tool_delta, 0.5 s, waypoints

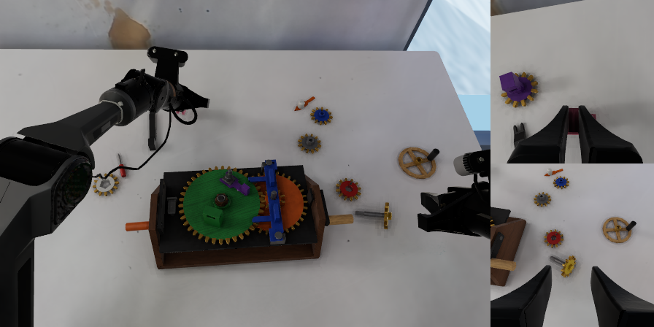R 315 485 241, -14 75 64, 98 0 22, 39. L -139 625 561, 10 77 63, 98 3 -20, 9. Camera 683, 2 85 52, 100 -2 0

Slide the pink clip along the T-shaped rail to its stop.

R499499500500500501501 L512500487499502499491
